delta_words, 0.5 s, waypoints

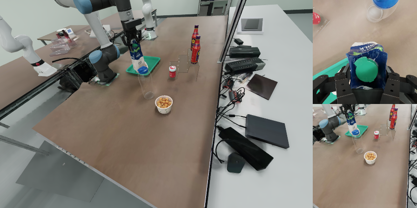R -182 300 760, 0 100 0, -81 0 -59, 50. Camera 622, -9 76 64, 99 12 0

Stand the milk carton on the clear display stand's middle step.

R right 181 up 12 away 33 cw 23 close 1
